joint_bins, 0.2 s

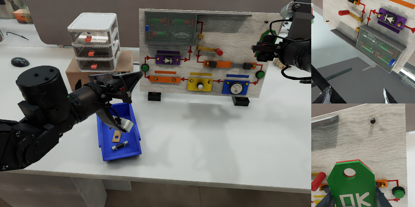R joints 8 84 60 7 0 7, 470 -244 253, 95 11 -31, 8 -99 -13, 44. L joints -23 71 26 47 14 158, 342 110 231, 79 -61 0, 56 73 -39, 58. Camera -30 33 483, 74 3 -67, 5 -100 1

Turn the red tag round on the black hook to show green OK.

127 140 140 132 137 123 97 141 104 123 101 129 129 167
